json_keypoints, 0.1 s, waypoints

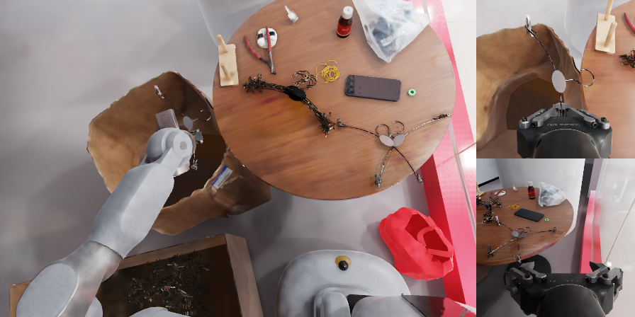R 295 -341 186, 77 23 -60, 29 -96 1, 102. L 491 511 115, 43 13 -89, 30 -95 1, 3. Camera 161 202 1040, 26 17 -95, 4 -99 -16
{"right": {"points": [203.1, -368.0, 258.0, 277.9, -282.4, 186.0, 312.9, -399.1, 186.6]}, "left": {"points": [439.3, 495.9, 222.2, 494.8, 500.4, 115.3, 488.0, 521.9, 115.1]}}

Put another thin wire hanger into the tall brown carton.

{"left": {"points": [446.6, 614.4, 192.4, 497.8, 621.9, 83.7, 491.2, 640.8, 83.7]}}
